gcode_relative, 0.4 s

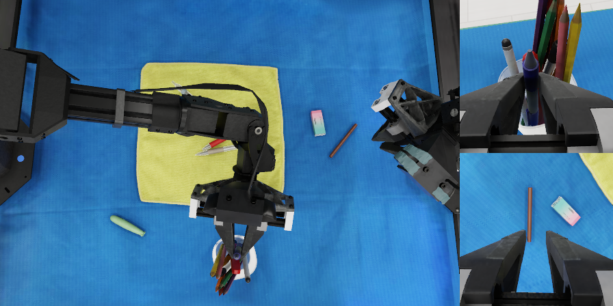R 0 -249 167, 0 38 -93, 59 75 31, 15. L -170 -18 135, -83 8 -55, 13 99 -5, 8. Camera -162 4 791, 22 -1 -98, 1 -100 2

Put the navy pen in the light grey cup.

T1 G91 G1 X0.2 Y-0.3 Z-0.2 A0.0 B0.0 C0.0 S15.9
T2 G91 G1 X-1.0 Y0.1 Z0.1 A0.0 B0.0 C0.0 S18.5
